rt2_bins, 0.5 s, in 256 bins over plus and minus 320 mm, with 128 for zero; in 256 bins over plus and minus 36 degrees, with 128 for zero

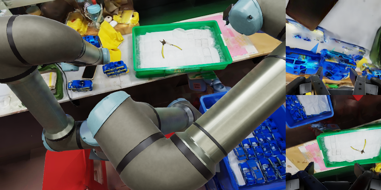R 371 -286 428, 48 -1 -88, 2 100 -1, 88. L 518 526 112, 48 40 -78, -62 79 2, 61. Camera -194 -17 873, 48 10 -87, 10 -99 -5

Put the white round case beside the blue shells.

0 128 128 128 128 128 128 0 162 188 130 143 109 213 78
